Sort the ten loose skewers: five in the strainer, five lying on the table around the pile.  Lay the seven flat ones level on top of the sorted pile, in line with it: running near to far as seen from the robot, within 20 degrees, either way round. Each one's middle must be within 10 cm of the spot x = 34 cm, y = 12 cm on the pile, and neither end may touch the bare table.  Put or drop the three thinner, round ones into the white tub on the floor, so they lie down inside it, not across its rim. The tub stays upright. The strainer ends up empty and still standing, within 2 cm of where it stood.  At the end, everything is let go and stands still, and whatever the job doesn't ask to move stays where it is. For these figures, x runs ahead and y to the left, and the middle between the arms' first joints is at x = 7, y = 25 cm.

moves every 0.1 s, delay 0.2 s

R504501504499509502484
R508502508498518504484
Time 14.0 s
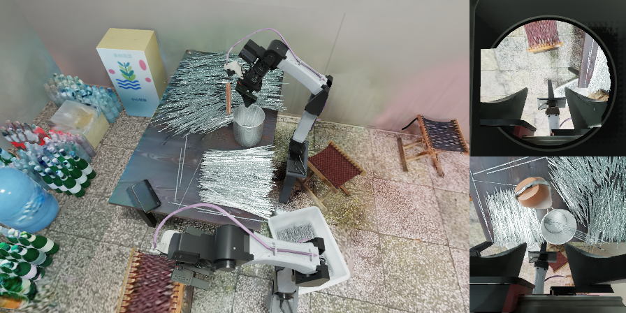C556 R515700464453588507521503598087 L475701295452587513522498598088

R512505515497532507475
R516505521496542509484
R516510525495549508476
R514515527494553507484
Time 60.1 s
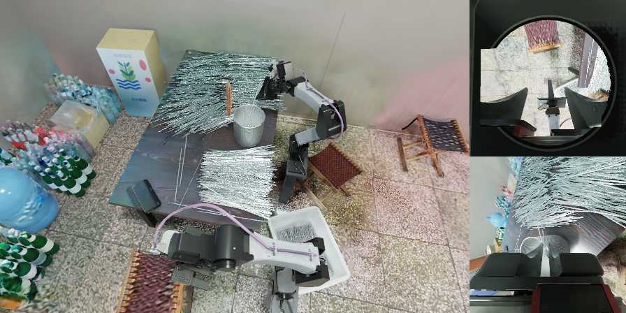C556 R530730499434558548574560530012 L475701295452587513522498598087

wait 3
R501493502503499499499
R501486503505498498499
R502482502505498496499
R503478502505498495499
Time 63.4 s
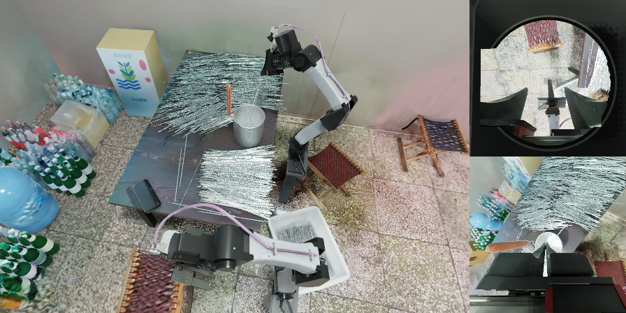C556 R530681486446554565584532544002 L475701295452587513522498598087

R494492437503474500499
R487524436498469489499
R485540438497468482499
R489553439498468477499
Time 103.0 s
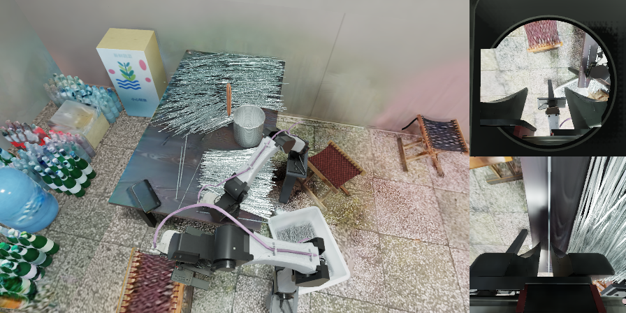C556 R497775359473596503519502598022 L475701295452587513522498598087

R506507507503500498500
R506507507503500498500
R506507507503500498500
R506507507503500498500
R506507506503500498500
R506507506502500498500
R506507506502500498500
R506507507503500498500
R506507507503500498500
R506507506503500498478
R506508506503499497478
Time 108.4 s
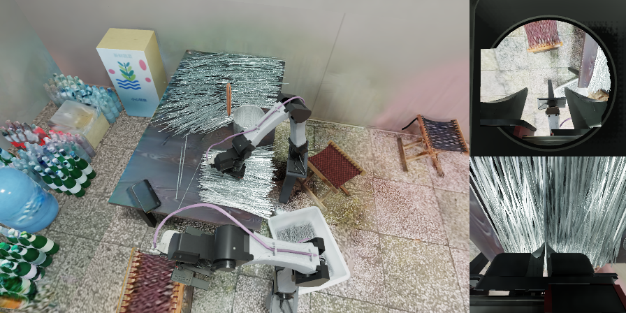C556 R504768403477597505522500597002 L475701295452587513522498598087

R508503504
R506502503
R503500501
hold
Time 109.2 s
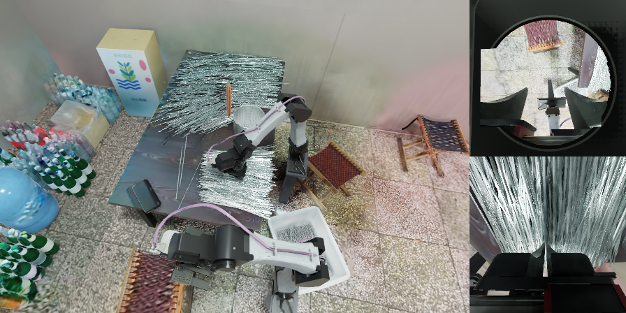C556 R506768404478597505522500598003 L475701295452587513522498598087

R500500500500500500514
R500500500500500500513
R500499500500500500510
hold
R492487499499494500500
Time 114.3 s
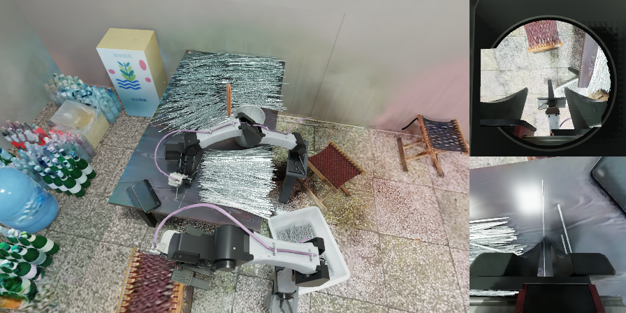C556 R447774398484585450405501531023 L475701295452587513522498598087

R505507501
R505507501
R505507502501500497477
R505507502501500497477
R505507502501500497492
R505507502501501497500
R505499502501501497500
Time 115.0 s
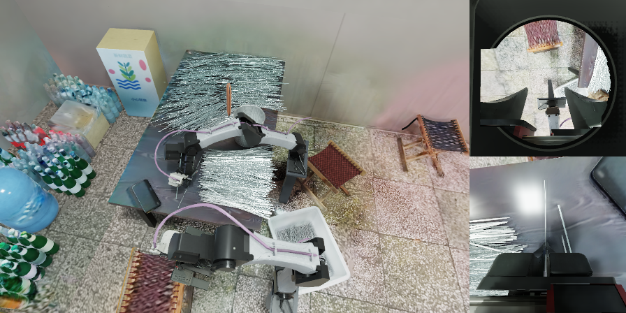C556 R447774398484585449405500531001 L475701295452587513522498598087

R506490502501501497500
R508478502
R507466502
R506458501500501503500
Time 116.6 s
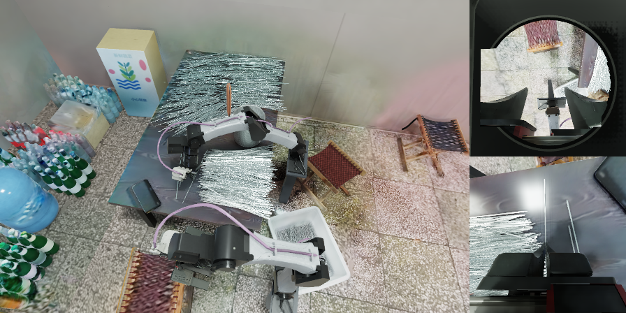C556 R454763400487586450405503532001 L475701295452587513522498598087

R501506501
R502506501
R501506501
R501506501
R501505500
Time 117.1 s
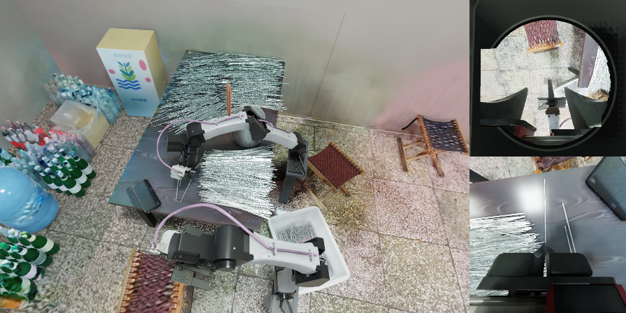C556 R453760399485585450405502532001 L475701295452587513522498598087

R500505500
R500505500
R500505500
R500505500
R500505500
R515502493501496496500
R531498485501493492500
R553498473502488488500
R568498465502484485500
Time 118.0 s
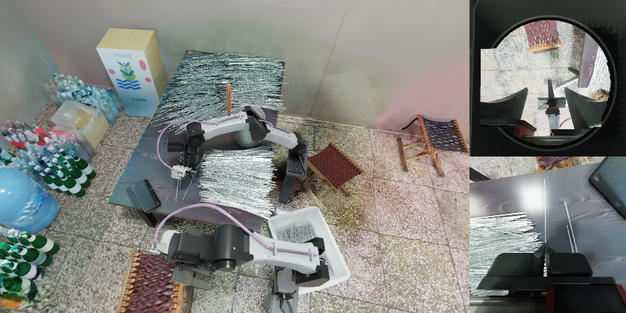C556 R455761399488586450405505531001 L475701295452587513522498598087

R578493462501483486500
R577485461500483489500
R578480463500485491500
R578481464500487491500
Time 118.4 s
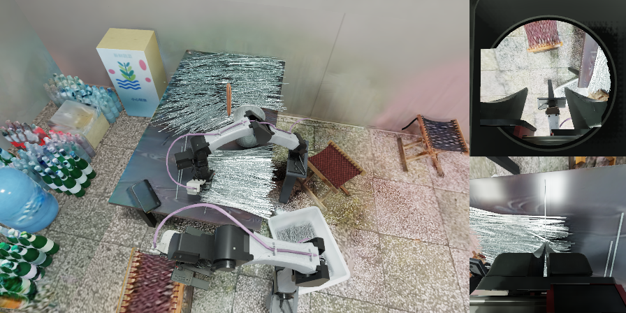C556 R477765388513589456404523518001 L475701295452587513522498598087

R581486467502489491500
R582489468503491491500
R583491470504493493500
R580492470504494495500
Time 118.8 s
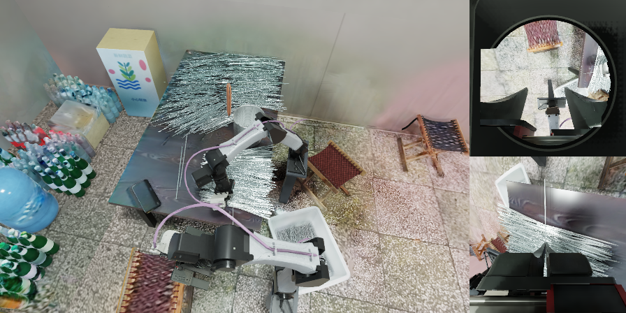C556 R503763376530588464406534503001 L475701295452587513522498598087

R581494473504496497500
R580498475504497498500
R580505479504499498500
R579512482503500498500
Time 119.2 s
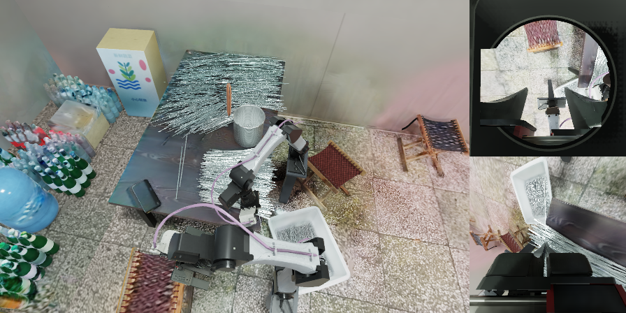C556 R530763364539588472408538494001 L475701295452587513522498598087

R576523487503502497500
R573531491503502496500
R567540496502503495500
R564547500502503493500
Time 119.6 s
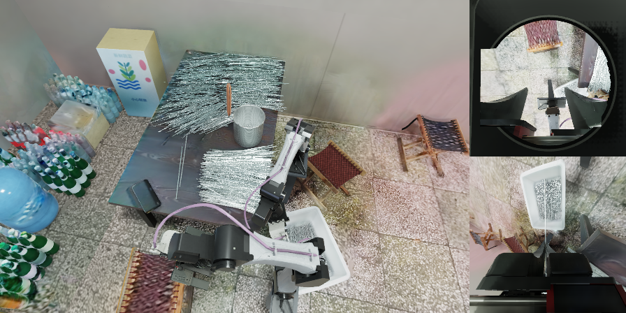C556 R555771354540588476409539488001 L475701295452587513522498598087

R561554505502503489500
R560563509503502486500
R559570513503502482500
R558570514503502479500
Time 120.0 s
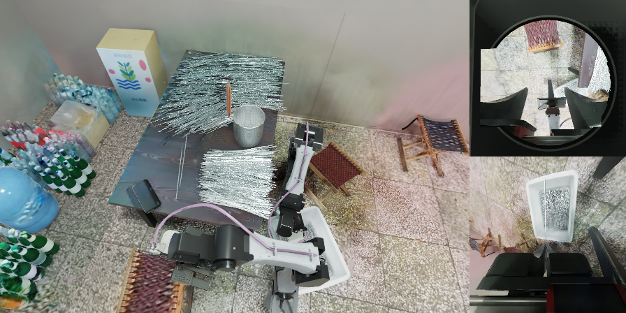C556 R574787348543585470410540485001 L475701295452587513522498598087

R556565514502502476500
R554562515502501473500
R546548518502500474500
R539536519503499476500
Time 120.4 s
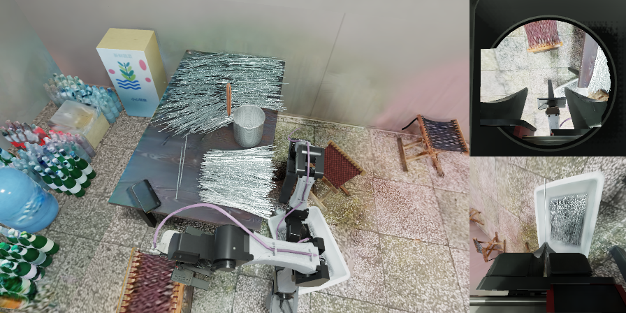C556 R590812346556575465417553482001 L475701295452587513522498598087

R526514513502499483500
R516500508502499489500
R509492501500499493500
R506492499498499495500
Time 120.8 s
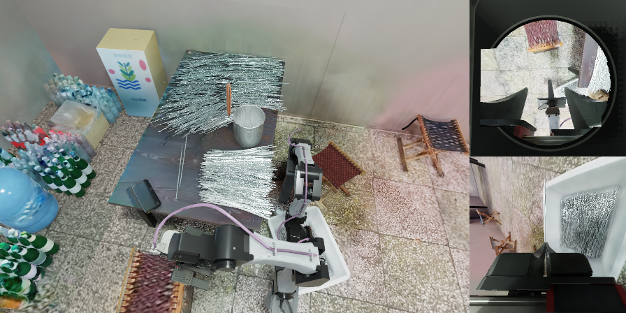C556 R600826351569564466429568484001 L475701295452587513522498598087

R505494500498499496500
R504495502499499497500
R503497503
R502498503
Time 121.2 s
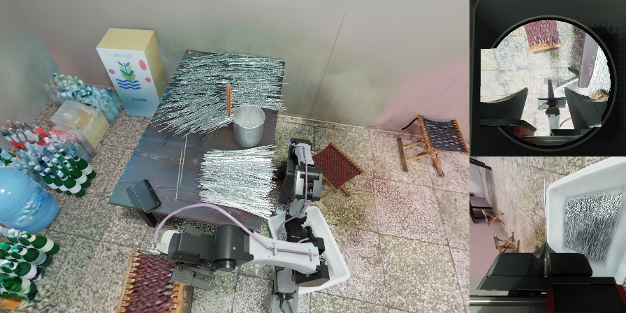C556 R601825350571561466431571484001 L475701295452587513522498598087

R501498503
R501499503
R500500503
R500500502
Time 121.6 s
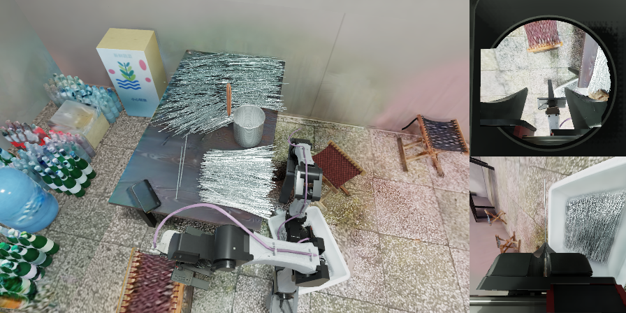C556 R602824350572560466432572483001 L475701295452587513522498598087

hold
hold
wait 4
R500499499499500500515
R500498499500500500515
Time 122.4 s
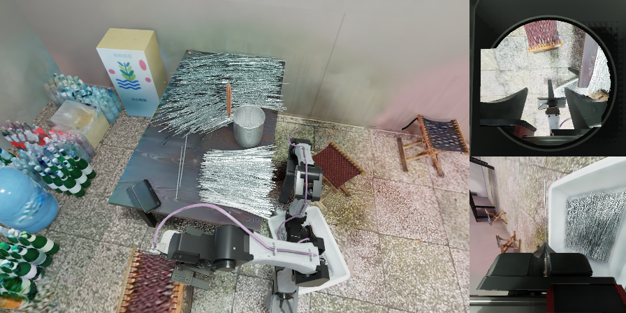C556 R602824351572560467433572484001 L475701295452587513522498598087

R500498499500500500511
R500498499
R500498499
R500497499
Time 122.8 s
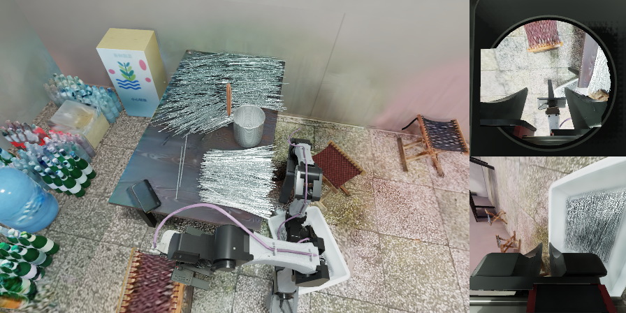C556 R602824351572560467433572484015 L475701295452587513522498598087

R492483504504503504500 L493508514501506498489
R485470510508506508500 L486515528502513496489
R473451513510511513506 L475527548503522494483
R464441514511514517507 L468535561504528493489
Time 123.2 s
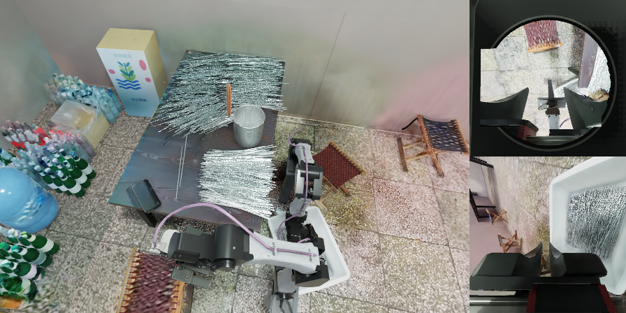C556 R602822354572562470432572488015 L475701296453587514524498597080

R455439518511517519507 L468539569505530494483
R450442520509518520500 L470538570506531495488
R448445525508519519505 L472537570506531497482
R448447528508520519500 L471536571507531499488
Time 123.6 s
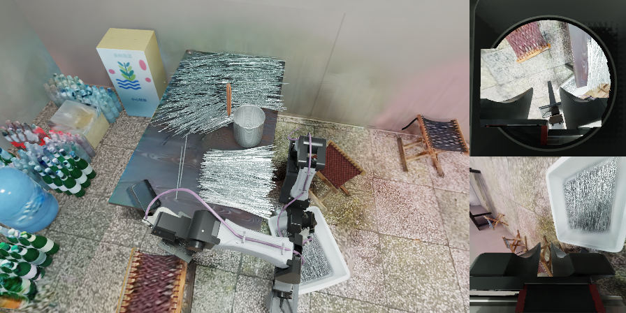C556 R594800362560575472423563506023 L464713315464589528549493587059

R447448530506522518506 L472534572508530501483
R446449531505523518500 L473534572509530502489
R445451535504524518505 L475535571510530504483
R445453537504524518500 L475536572510530506488
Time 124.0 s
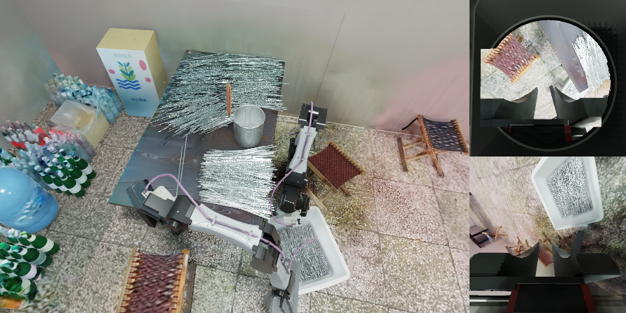C556 R580778372541586469418549528029 L454727337477588541573487567037

R445453538503525518506 L476536572511529507493
R444451538502526519500 L476536573512529509500
R443445535500527521505 L478536574513529511500
R442441535499527522500 L480537574513529513500
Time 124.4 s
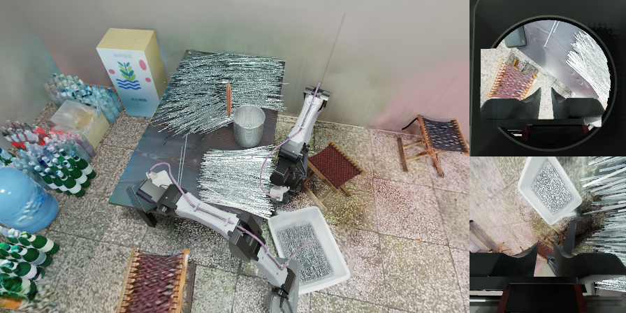C556 R567761387520592466422536551036 L444740359485583554590488543023

R445440539500527522500 L484537570513528514500
R447440543501528522500 L488539565513526514500
R451439546501527523500 L495536547510520510500
R454438549502527523500 L500532532507514506500
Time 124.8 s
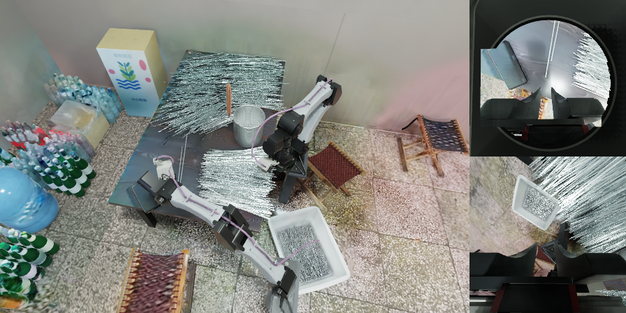C556 R552742400493592462436525572039 L435753382490573567599499516023

R458437552504527523500 L503519518504509502500
R460436554505528522500 L506513509502506499500
R463439554506527520500 L508513507501505498500
R466443553507526518500 L507512506501504498500
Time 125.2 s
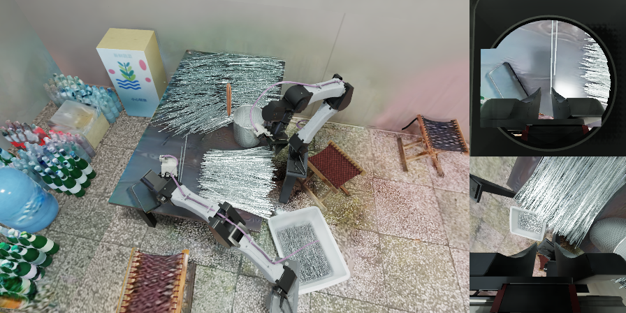C556 R540722415462587468457514589039 L432760390491567573600507505023

R472455544507520513500 L507512506500503497500
R476467536507516509500 L507512506500503497500
R484482524506510504500 L506511505500503498500
R490490515505506502500 L504505504
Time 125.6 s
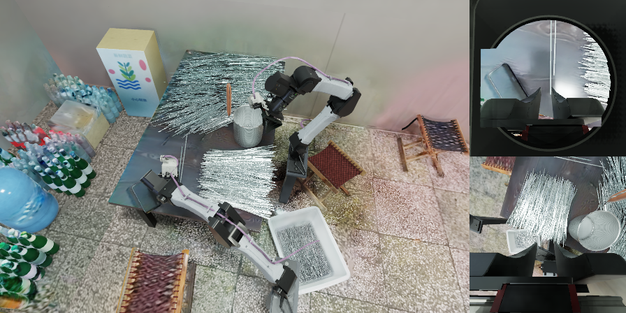C556 R531705429441579483480507598039 L433761391493567574600507503023

R494494510504503501500 L502498503
R494494509504503501500 L500497501
R493494509504503502500 L499497500
R493494508504503502500 L499498500
